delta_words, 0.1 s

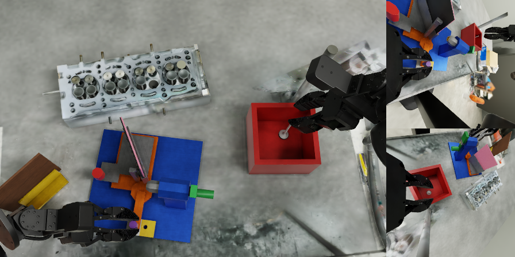R 234 845 316, -43 88 19, 39 -1 92, 33. L -137 924 83, 75 66 3, 4 0 -100, 17. Camera 993, 0 95 32, 100 0 0

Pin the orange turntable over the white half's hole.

R right 0 tipaway 0 open 1 L down 5 tipaway 0 close 17
